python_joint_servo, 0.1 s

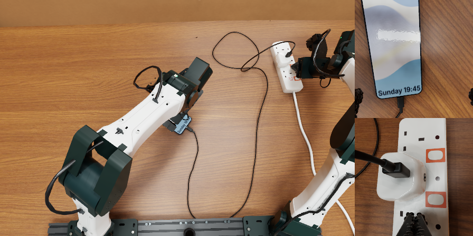R joints -23 129 96 -30 -27 -19, 516 -390 65, 55 25 -80, 12 -97 -22, 0. L joints -37 116 90 -54 -10 -87, 359 26 92, 25 4 -97, 76 -63 17, 98. Camera 66 33 789, 35 0 -94, -2 -100 0
right.servo_j([-0.397, 2.257, 1.681, -0.516, -0.479, -0.338])
right.gripper.move(0.000)
left.servo_j([-0.639, 2.019, 1.565, -0.941, -0.182, -1.516])
left.gripper.move(0.098)

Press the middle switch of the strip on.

right.servo_j([-0.397, 2.261, 1.685, -0.512, -0.478, -0.338])
left.gripper.move(0.099)
